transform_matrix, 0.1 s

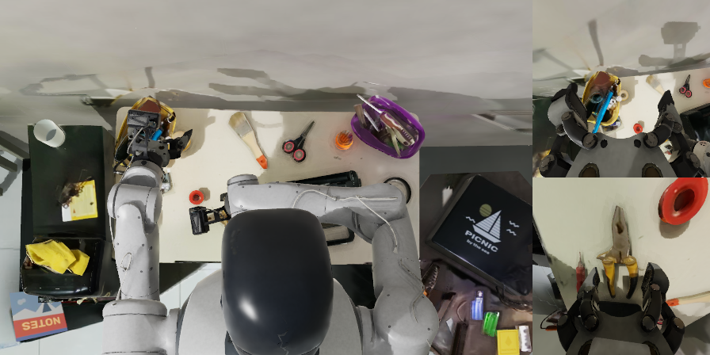R 278 90 15, -3 17 -98, 98 18 0, 77. L 457 242 247, 81 -13 -57, -14 -99 2, 121. Camera 81 5 1758, 17 0 -99, -1 -100 0
right matrix: -0.181 0.983 -0.033 0.278 0.968 0.184 0.172 0.090 0.175 -0.001 -0.985 0.015; gripper: 0.077
left matrix: 0.567 -0.141 0.812 0.457 -0.060 -0.990 -0.130 0.242 0.821 0.024 -0.570 0.247; gripper: 0.121

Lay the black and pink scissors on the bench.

right matrix: -0.183 0.983 -0.034 0.276 0.968 0.186 0.169 0.090 0.172 -0.002 -0.985 0.031; gripper: 0.078
